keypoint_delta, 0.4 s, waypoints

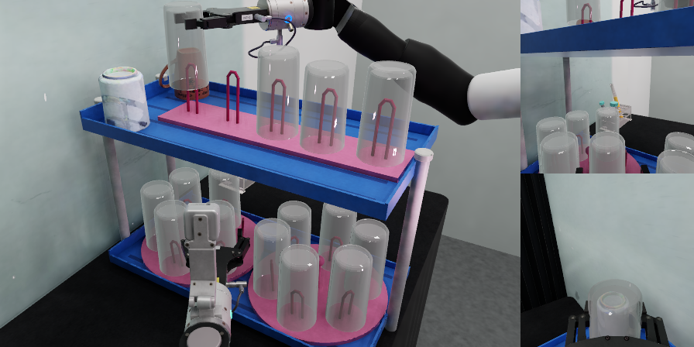R -123 152 789, -91 0 -41, -41 1 91, 55. L -74 470 627, -3 0 100, 100 0 3, 71. Camera 631, 0 49 87, 100 0 0

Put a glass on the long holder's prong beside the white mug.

R501528500496499509505498488 L502514508500501502491501498
